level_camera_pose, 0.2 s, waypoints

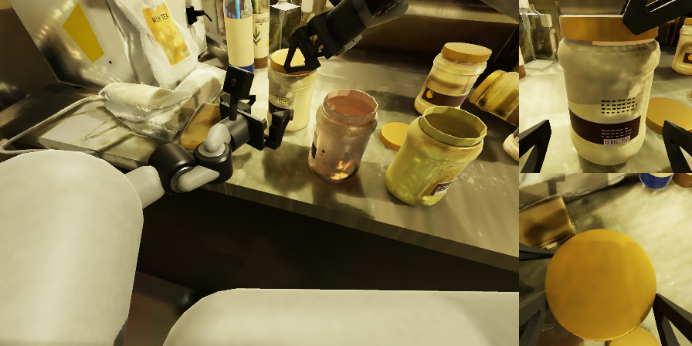R 84 212 500, -51 74 45, 67 1 74, 87. L 20 291 457, 62 3 78, 78 -1 -62, 90. Base. Camera 377, 0 73 68, 100 0 0
R521553375449574545567501574087 L505573364562503578578499438090 B500500500

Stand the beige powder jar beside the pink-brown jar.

R521554375450574545567500574068 L506572364563502578578499438090
